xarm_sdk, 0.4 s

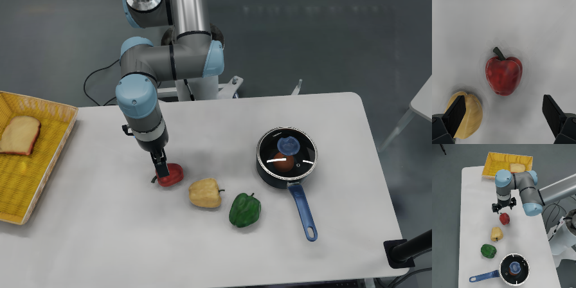R 525 197 127, -1 0 -100, -73 -68 1, 87. Camera 826 532 994, -41 -23 -88, -45 89 -2
arm.set_servo_cartesian([524.5, 196.8, 127.3, 179.7, 0.3, -47.1])
arm.set_gripper_position(844)

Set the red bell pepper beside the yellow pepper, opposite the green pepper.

finish()
